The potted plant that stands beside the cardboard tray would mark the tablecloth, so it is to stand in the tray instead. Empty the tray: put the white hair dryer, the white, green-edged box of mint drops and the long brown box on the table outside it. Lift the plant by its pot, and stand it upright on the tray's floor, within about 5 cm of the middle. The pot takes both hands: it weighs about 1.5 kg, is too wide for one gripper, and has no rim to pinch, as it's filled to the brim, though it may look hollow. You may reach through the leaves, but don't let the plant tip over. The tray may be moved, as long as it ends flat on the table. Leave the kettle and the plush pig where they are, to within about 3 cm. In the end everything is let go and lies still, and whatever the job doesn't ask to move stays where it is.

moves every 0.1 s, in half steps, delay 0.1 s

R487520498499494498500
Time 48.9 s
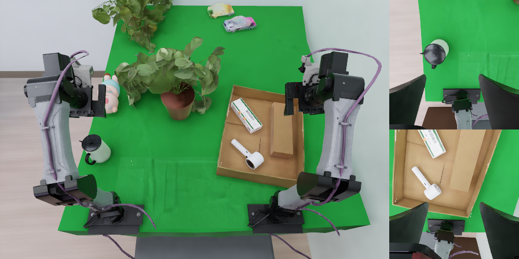C560 R587672364499586551600498505087 L412671359497588547600504498087

R476538496496486498500
R453566492495476496495
R439578489500468493495
R427594481500462493485
R425602481499460491488
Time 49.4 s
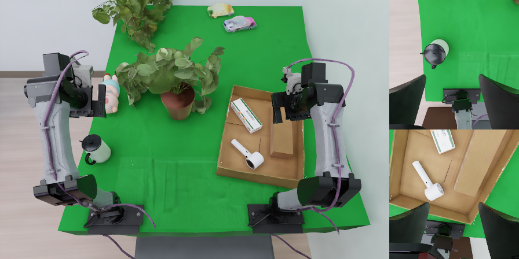C560 R579687364492588546598498520080 L412671359497588547600504498087

R425608481497458492484
R426610483496458490490
R431604484499460491492
R434596484499462491500
R447578486499468491500
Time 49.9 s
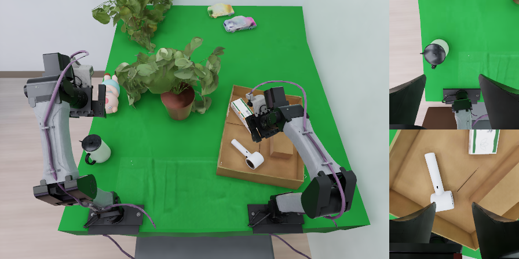C560 R560715360482590539586495551059 L412671359497588547600504498087

R456566490499474491500
R469552496500480493500
R479538497499484494500
R491518501500492496500
R495508503502496496500
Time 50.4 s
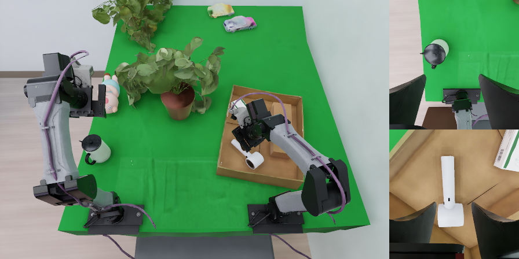C560 R554725357480592535578494562059 L412671359497588547600504498087

R498502504
hold
hold
hold
hold
hold
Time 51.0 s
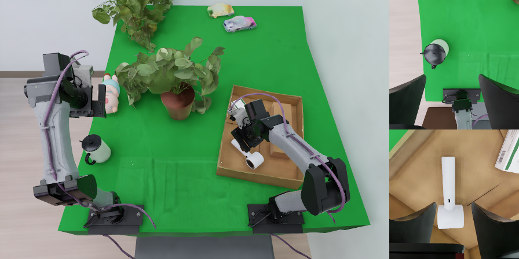C560 R553726358480592535577493563059 L412671359497588547600504498087

hold
hold
hold
R501514497493500497500
R500528493488498496500
R500548488480498494500
